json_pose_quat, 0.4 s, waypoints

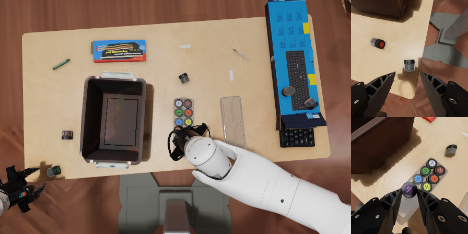R 450 -13 83, 29 27 -92, 69 -73 0, 31. L 304 479 78, 24 -18 -95, -95 -26 -19, 53. Camera 444 18 875, 9 -1 -100, 0 -100 1
{"right": {"position": [0.450, -0.013, 0.083], "rotation": [0.072, -0.910, -0.363, -0.186], "gripper": 0.031}, "left": {"position": [0.304, 0.479, 0.078], "rotation": [0.003, -0.779, 0.608, -0.152], "gripper": 0.053}}

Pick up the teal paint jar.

{"right": {"position": [0.451, -0.016, 0.062], "rotation": [0.071, -0.910, -0.363, -0.186], "gripper": 0.000}, "left": {"position": [0.308, 0.477, 0.056], "rotation": [0.002, -0.783, 0.603, -0.152], "gripper": 0.054}}
